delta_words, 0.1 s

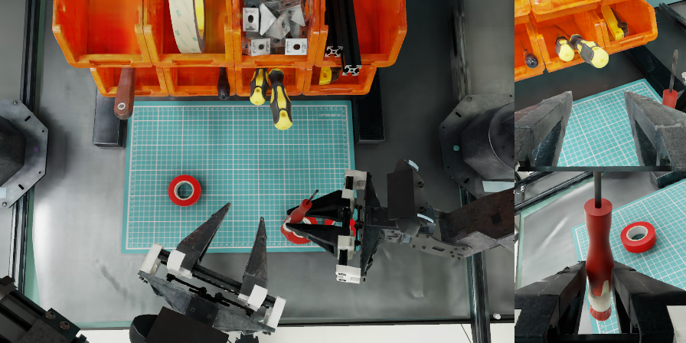R 68 509 14, -96 26 11, 19 32 93, 17. L -12 411 6, 37 24 90, 92 1 -39, 38. Camera 678, 2 99 16, 100 -2 0

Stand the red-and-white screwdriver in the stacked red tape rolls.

R right 24 down 41 near 11 tipaway 15 ccw 4 tipright 7 close 17 L right 26 down 26 away 47 tipnear 3 ccw 10 tipleft 2 open 1
